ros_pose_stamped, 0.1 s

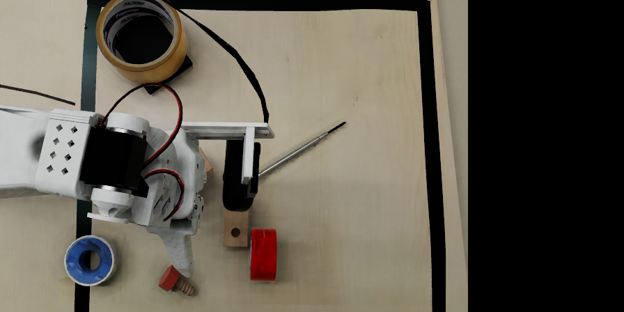R 250 -49 111, 22 -4 -97, 5 100 -3, 74. Camera 286 -73 549, -1 14 -99, 100 1 -1
pose: {position: {x: 0.2498, y: -0.0492, z: 0.1114}, orientation: {x: 0.026, y: 0.993, z: -0.017, w: 0.114}}
gripper: {position: 0.0739}

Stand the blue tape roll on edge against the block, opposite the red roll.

pose: {position: {x: 0.2289, y: -0.0591, z: 0.1150}, orientation: {x: 0.054, y: 0.989, z: -0.022, w: 0.135}}
gripper: {position: 0.0699}
